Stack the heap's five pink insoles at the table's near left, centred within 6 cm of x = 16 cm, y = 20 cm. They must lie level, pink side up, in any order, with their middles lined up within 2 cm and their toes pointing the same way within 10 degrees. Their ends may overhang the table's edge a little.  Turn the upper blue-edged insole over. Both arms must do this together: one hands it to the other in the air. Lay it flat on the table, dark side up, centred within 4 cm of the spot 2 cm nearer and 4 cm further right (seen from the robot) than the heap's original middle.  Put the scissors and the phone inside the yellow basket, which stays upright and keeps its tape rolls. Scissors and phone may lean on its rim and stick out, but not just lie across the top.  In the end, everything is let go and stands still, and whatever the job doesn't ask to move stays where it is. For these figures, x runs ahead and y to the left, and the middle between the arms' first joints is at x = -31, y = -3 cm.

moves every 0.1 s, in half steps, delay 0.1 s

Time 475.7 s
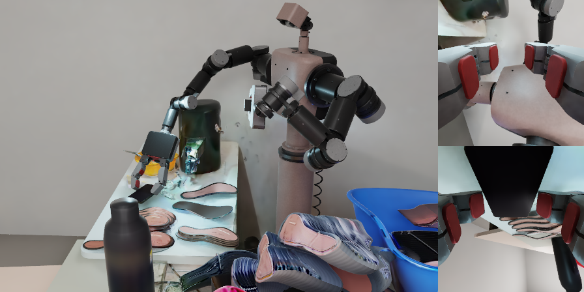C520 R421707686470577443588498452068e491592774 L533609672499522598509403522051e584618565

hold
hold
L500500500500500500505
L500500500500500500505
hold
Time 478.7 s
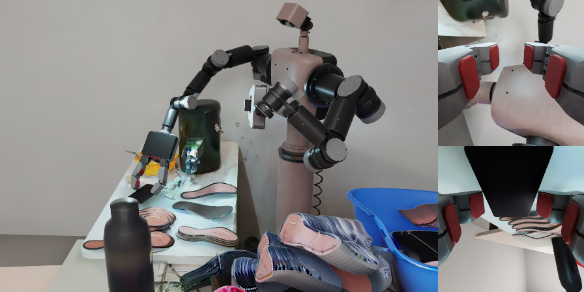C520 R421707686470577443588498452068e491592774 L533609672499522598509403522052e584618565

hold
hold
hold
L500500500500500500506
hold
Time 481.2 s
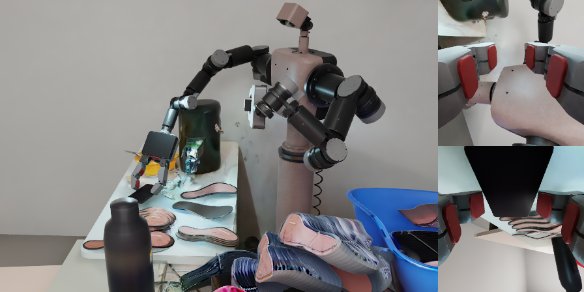C520 R421707686470577443588498452068e491592774 L533609672499522598509403522048e584618565

hold
L500500500500500500507
R504478508
R505458517501498503500
R506436530503496503500
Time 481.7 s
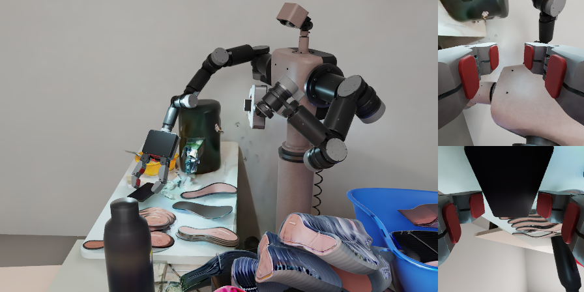C520 R421703688470576443588499452068e491586777 L533609672499522598509403522047e584618565

R505414538503494503500 L500500500500500500506
R500422558505490504500
R488434574504486506500
R480454584506482507500
R478476594508482507500 L498500499500500500505
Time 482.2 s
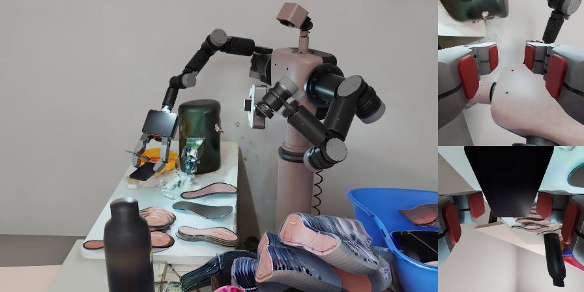C520 R421686705474578444593505464068e489571791 L533609672499522598509403522053e584618565

R476480595508482507500
R475482597508480507500
R474484599507480509500 L500500500500500500506
R475484597507480509500
R479486599508480507500
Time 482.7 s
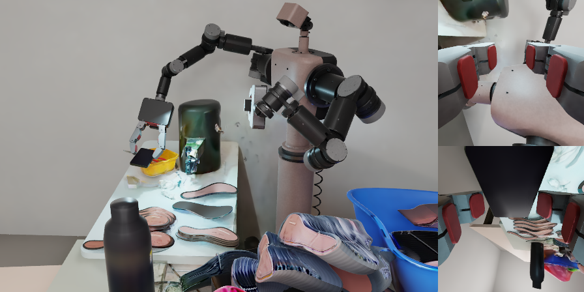C520 R415681731479581445598515484068e487571809 L533609672499522598509403522049e584618565

R481488599510480508505
R487492595508484507505 L500500500500500500508
R494496592506484507500
R500502587506484507500
R506508583506486507500
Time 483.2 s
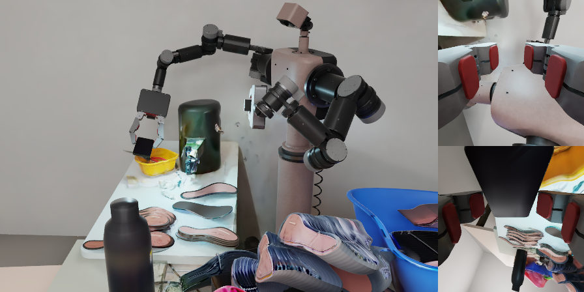C520 R412679756482583448597523503068e488574818 L533609672499522598509403522048e584618565

R512514583506488507500 L500500500500500500506
R514518579507488505500
R512534553504492501500
R509550529502496501500
R509554516 L500500500500500500505
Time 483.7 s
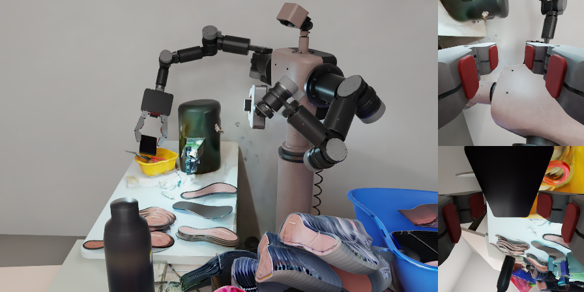C520 R415687773484585450595526514068e489578825 L533609672499522598509403522053e584618565

R508554507
R506540502
R502524501 L500500500500500500505
R500518500
R503518499
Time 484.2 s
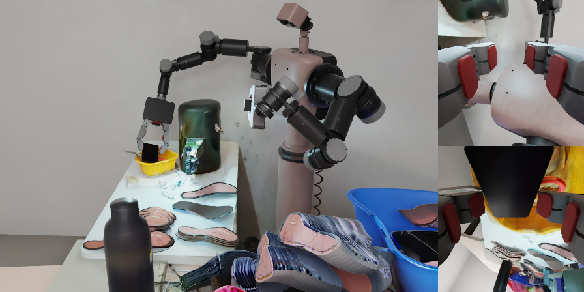C520 R416696774484585450595526514068e488583825 L533609672499522598509403522050e584618565

R502510501500500500529
R500502500500500500529 L500500500500500500506
R500500500500500500508 L500500500500500500505
hold
hold
